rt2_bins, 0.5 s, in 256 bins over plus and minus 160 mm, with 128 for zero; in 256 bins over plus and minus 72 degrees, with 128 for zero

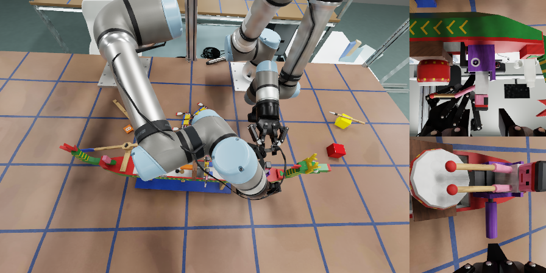R 705 239 152, 3 49 -87, 5 87 49, 0. L 584 264 207, 96 -7 -27, 7 100 -1, 33. Camera 816 17 706, -50 7 -86, 2 100 6

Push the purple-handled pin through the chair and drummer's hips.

0 125 130 126 128 128 128 255 128 128 128 128 128 128 159
